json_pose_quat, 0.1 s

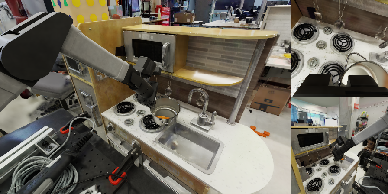R 600 13 187, 68 9 -73, 26 -96 12, 5. Camera 202 -311 575, 62 57 -54, 66 -75 -4
{"arm": {"position": [0.600, 0.013, 0.187], "rotation": [0.009, 0.919, 0.144, 0.366], "gripper": 0.005}}

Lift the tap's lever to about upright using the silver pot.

{"arm": {"position": [0.598, 0.049, 0.187], "rotation": [-0.005, 0.932, 0.152, 0.330], "gripper": 0.000}}
